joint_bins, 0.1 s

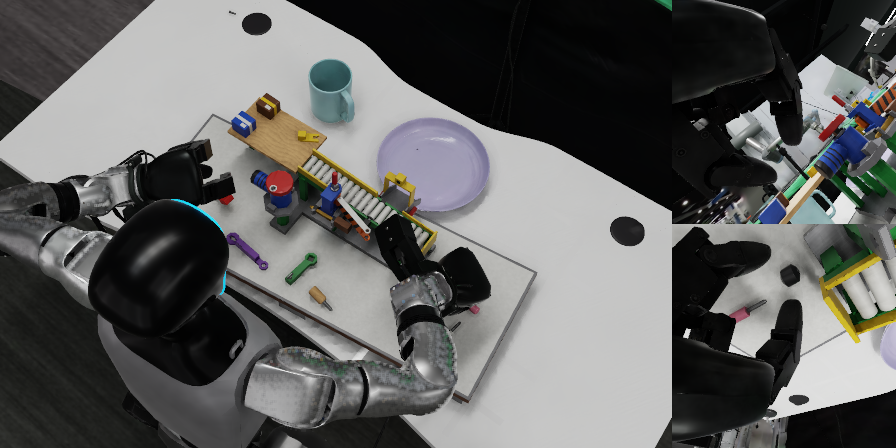R joints -46 -45 64 13 30 50 -30, 356 -151 70, 8 38 -92, 97 -24 -1, 37, tips -10 61 132, -10 109 130, -48 45 62. L joints 4 76 -30 -12 73 7 54, 277 197 182, 86 0 -52, -14 96 -24, 25, tips 5 -72 131, 6 -102 130, -40 -46 63. Camera -286 -384 1383, 42 27 -86, 55 -84 0

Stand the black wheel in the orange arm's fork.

128 128 128 129 128 128 128 85 128 128 128 128 128 128 128 128 128 128 128 128 128 128 128 128 57 128 128 128 128 128 128 128 128 128
